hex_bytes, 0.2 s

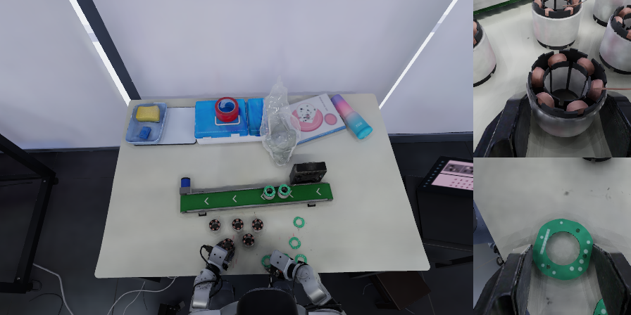R 101 1072 131, -63 70 34, 48 1 88, 41. L -51 1068 188, 44 44 79, 88 -2 -48, 43. Camera 1084, -1 89 46, 100 2 0

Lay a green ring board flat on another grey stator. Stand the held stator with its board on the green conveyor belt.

94285575A8137E67ED9F297780F79C7E67EA804989
